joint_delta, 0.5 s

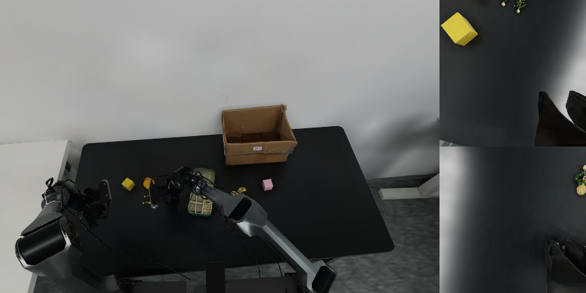R joints 49 157 -136 18 60 -62, 329 178 26, -6 37 -93, 98 21 2, 13. L joints 31 100 -53 -17 52 110, 269 389 117, 7 -20 -98, -94 -34 1, 22. Camera -80 -5 1050, 55 -4 -83, -5 -100 1

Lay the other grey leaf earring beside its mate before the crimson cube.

R501491504500493499496 L500500500500500500499
